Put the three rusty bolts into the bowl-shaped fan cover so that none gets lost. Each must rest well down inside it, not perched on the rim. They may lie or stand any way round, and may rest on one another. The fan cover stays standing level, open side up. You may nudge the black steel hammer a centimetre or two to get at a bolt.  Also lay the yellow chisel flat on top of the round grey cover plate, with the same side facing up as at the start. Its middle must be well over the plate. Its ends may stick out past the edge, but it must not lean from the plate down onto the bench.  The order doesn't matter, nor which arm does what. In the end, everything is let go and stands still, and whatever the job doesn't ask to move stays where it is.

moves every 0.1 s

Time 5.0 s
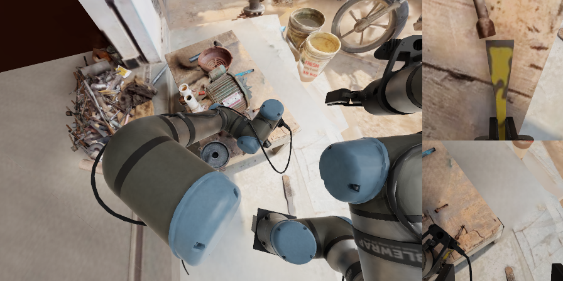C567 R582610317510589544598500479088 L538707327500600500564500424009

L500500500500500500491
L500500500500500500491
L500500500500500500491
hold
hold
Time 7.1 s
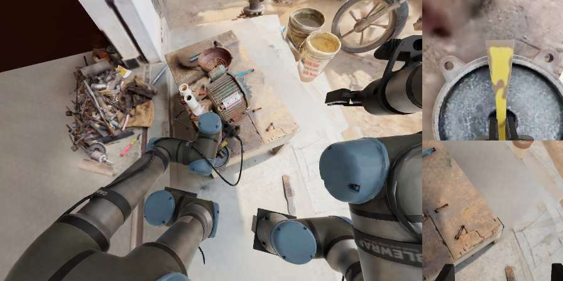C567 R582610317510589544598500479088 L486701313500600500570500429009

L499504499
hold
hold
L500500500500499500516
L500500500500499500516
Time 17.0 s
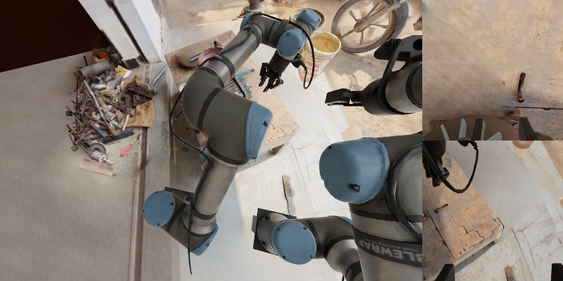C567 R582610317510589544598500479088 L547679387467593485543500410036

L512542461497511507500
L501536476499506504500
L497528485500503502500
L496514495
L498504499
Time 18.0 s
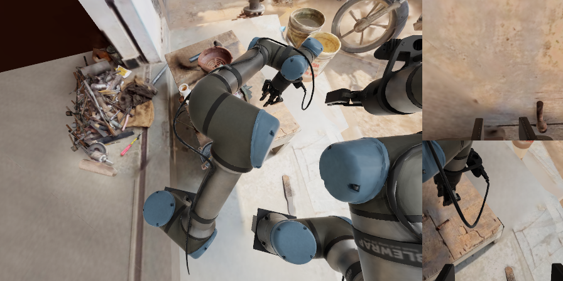C567 R582610317510589544598500479088 L549694376460591486533500406036

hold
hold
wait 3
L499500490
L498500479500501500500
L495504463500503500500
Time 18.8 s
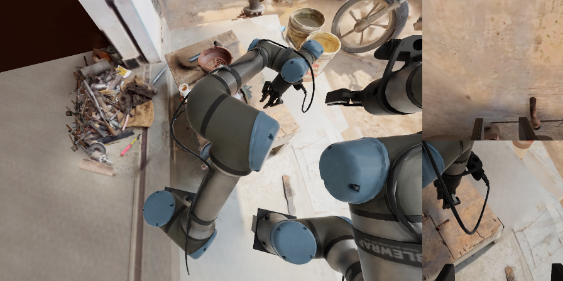C567 R582610317510589544598500479088 L548694372460591486533500406036

L494508455499504500500
L490519461499504500500
L488527473500503500500
L489527487
L491521492
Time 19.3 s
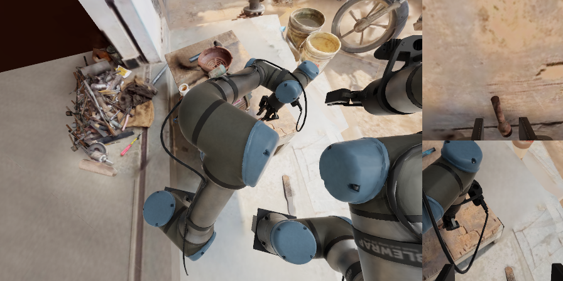C567 R582610317510589544598500479088 L544703359459591488529501404036

L494514497
L494513497
L496508499499500500464
L498505499499500500464
L499503499499500500465
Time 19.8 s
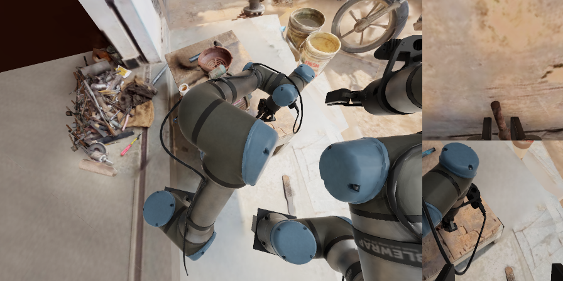C567 R582610317510589544598500479088 L542706358460591488529500404016

L500503499500500500480
L500503499500500500489
L500503499500500500490
L500502499499500501490
L500502499
L500502499
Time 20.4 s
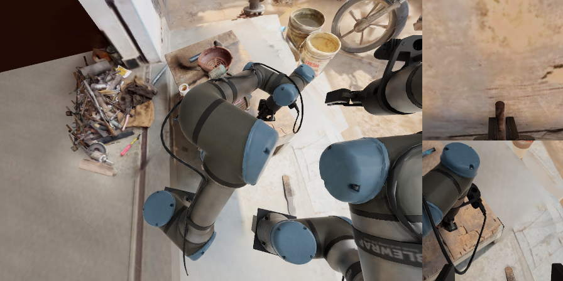C567 R582610317510589544598500479088 L542706358459590488529500404011

L500503499
L500503499
L504493501
L509483504
L518467518501499499490
L524458530502499498490
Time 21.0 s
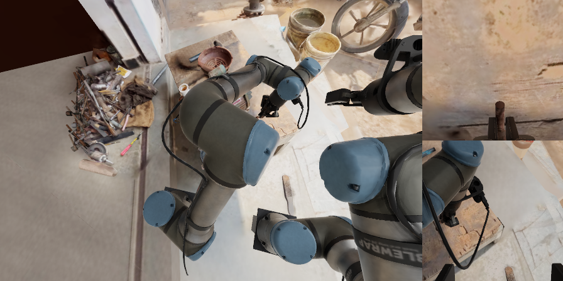C567 R582610317510589544598500479088 L545700360459590488529500404011

L522456547504498497490
L516460557504497498490
L501467566505496497490
L491471569506495497490
L475479568507495496490
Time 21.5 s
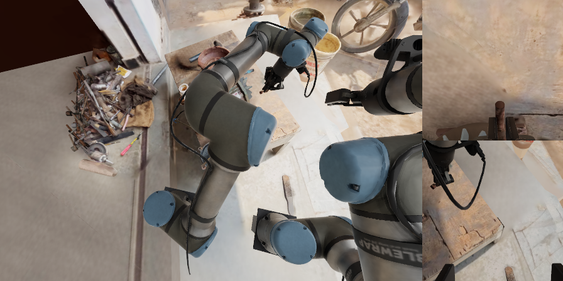C567 R582610317510589544598500479088 L549681390465593494535507406011

L468483567507495496490
L459490564507495496490
L456492562507495496490
L451496559507495496490
L449498558507495495490
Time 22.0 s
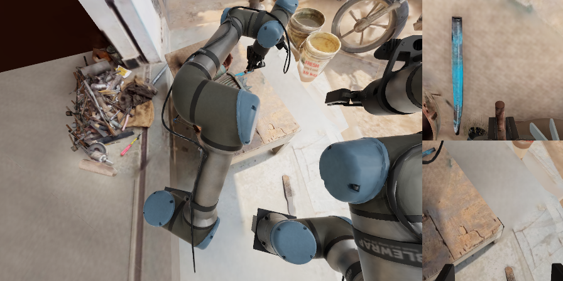C567 R582610317510589544598500479088 L530675418471596502543515411011

L446503556507494495490
L446507554507494496490
L444513552507495496490
L444516551507495496490
L444523548506496496490
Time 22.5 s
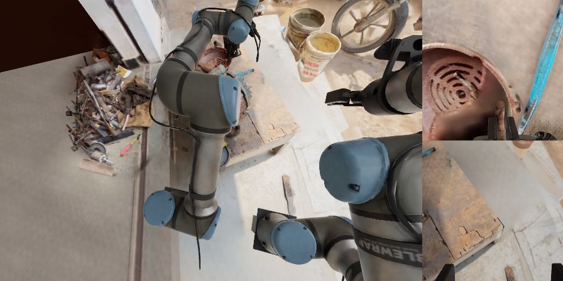C567 R582610317510589544598500479088 L504679443477597512552522417011

L445528546505496497490
L447535543505496497490
L450541540505496497490
L461542530503498498490
L471541522
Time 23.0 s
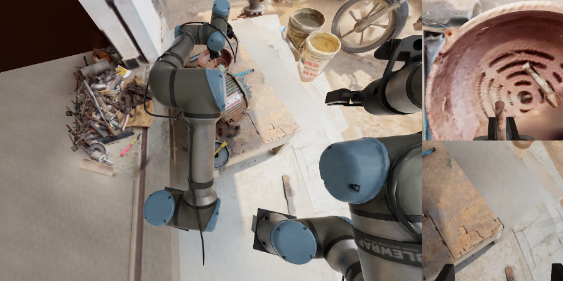C567 R582610317510589544598500479088 L484693460480596518557526422011

L484532512
L491524508
L497513502
L499507501
L500503500
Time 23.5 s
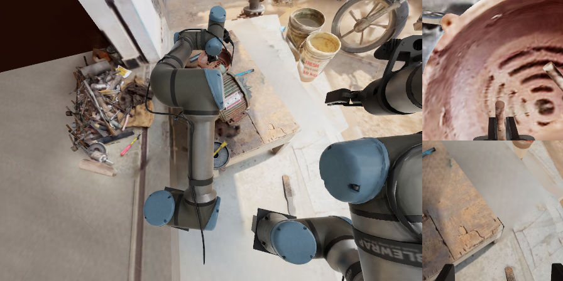C567 R582610317510589544598500479088 L479702463480597517557526422011

L500502500
L500502499
L500502499
L500502499
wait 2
L500501500500499500516
L500501500500499500516
L501492497500500500516
L501482495500500500507
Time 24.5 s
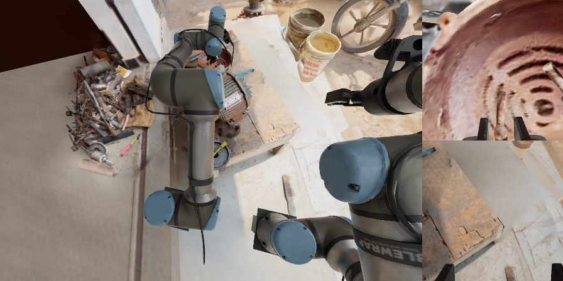C567 R582610317510589544598500479088 L479701462481597517557525422027

L495466484500493498509
L489456475500486497510
L475457462499473495510
L466463458498464494500
L461472456497457492500
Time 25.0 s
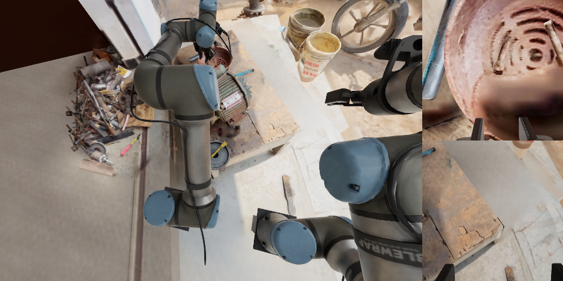C567 R582610317510589544598500479088 L470686448482598508582519446036

L463476459497457492500
L463485460497457492500
L463491460497457492500
L460501458497456492500
L459507456497456492500
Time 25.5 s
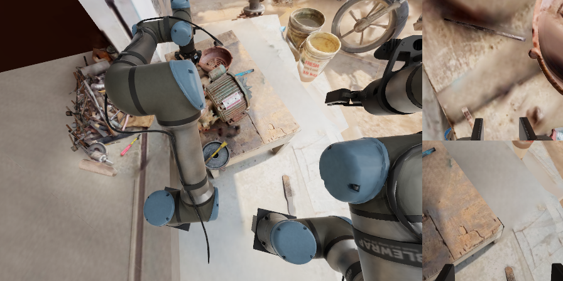C567 R582610317510589544598500479088 L453682429495600494599506511036

L462519459498462493500
L468527463499468494500
L481529477499482497500
L490524487500491499500
L498512498
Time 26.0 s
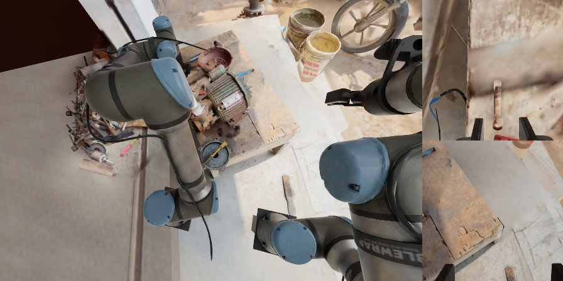C567 R582610317510589544598500479088 L443692417504600492589500545036

L499506498
hold
hold
L501512499
L502524498
L502531497
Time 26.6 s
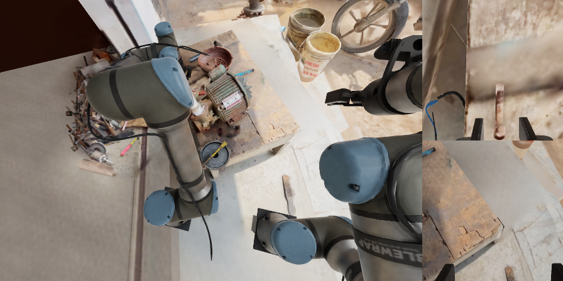C567 R582610317510589544598500479088 L443699416504600493589500545036

L502528498
L501522498
L501517498
L501509499499500500464
L500504499499500500464
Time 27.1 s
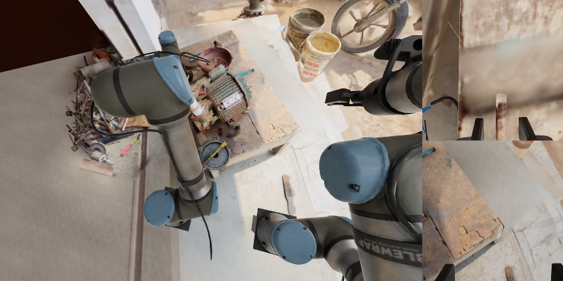C567 R582610317510589544598500479088 L443707416504600492589500545029

L500501500500500500464
L500500500500500500480
L500500500500500500488
L500500500500500500488
L500500500500500500488
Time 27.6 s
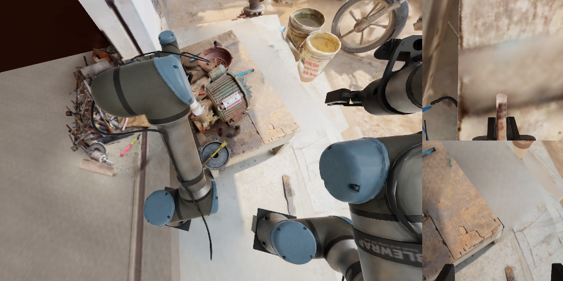C567 R582610317510589544598500479088 L443707416504600492589500545012

hold
L501490501
L502481503
L511465514
L519456522502500499490
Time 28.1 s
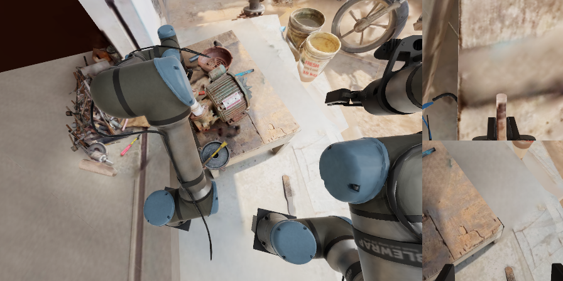C567 R582610317510589544598500479088 L445700418504600492589500545012

L533453535503500499490
L540458539504500499490
L548466547504500499490
L550475547504500498490
L553493547504500498490
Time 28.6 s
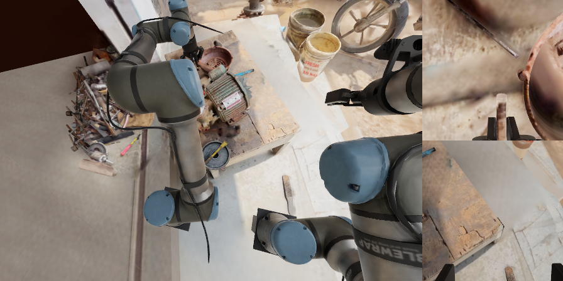C567 R582610317510589544598500479088 L464683438506600498589496545012

L555507545504500498490
L548530537503500498490
L542542531503500498490
L527546518
L518540511
